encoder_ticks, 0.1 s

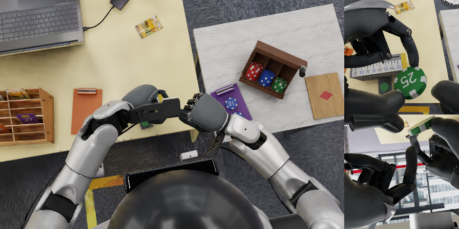R joints -8 -20 34 -94 63 -19 -22, 322 -79 214, 48 63 -61, 46 42 79, 21, tips 47 114 102, 42 137 120, 16 103 60, 2 115 66, -20 114 63. L joints -29 -2 -40 -82 -24 -39 25, 342 -43 194, -43 -43 -79, -86 46 21, 36, tips 57 -111 108, 46 -158 112, 21 -111 51, 1 -118 56, -19 -119 55. Camera 153 -28 1260, 16 -3 -99, -19 -98 0
1961,1825,2433,973,2767,1829,1796,21,47,114,102,42,137,120,16,103,60,2,115,66,-20,114,63,1716,2022,1593,1111,1776,1601,2329,36,57,-111,108,46,-158,112,21,-111,51,1,-118,56,-19,-119,55

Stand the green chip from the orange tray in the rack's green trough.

1951,1838,2439,1000,2772,1817,1795,26,47,114,102,42,136,120,16,103,60,2,115,66,-20,114,63,1716,2022,1593,1111,1776,1601,2329,15,57,-111,108,46,-157,112,21,-111,51,1,-118,56,-19,-119,54
